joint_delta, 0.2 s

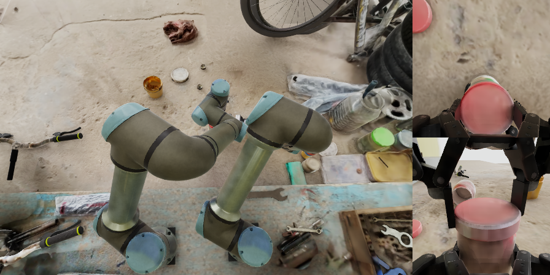R joints 58 -39 108 -114 -30 41, 570 -96 61, 17 93 -34, 98 -18 0, 59. L joints 52 -54 100 -136 -90 49, 570 -98 116, 1 1 -100, 100 7 1, 69. Camera 73 -5 1132, 38 -4 -93, -5 -100 2

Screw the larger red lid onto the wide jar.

R500500500500500500484 L500500501498500650484
